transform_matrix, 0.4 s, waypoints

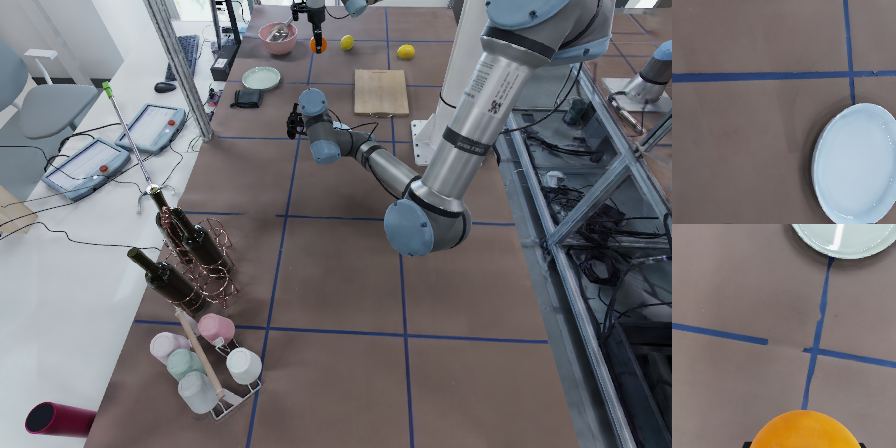R 539 -380 189, 0 0 -100, 17 -99 0, 66. L 480 176 138, -4 -43 -90, -9 -90 43, 87. Camera 383 1102 1001, 4 -56 -83, -100 -5 -1
right matrix: 0.986 0.166 -0.003 0.539 0.166 -0.986 -0.002 -0.380 -0.003 0.001 -1.000 0.189; gripper: 0.066
left matrix: 0.996 -0.085 -0.038 0.480 -0.093 -0.900 -0.425 0.176 0.002 0.427 -0.904 0.138; gripper: 0.087

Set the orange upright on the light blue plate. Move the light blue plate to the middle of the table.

right matrix: 0.986 0.166 -0.001 0.539 0.166 -0.986 0.000 -0.374 -0.001 0.000 -1.000 0.199; gripper: 0.026
left matrix: 0.996 -0.085 -0.037 0.482 -0.093 -0.901 -0.424 0.186 0.002 0.426 -0.905 0.146; gripper: 0.088
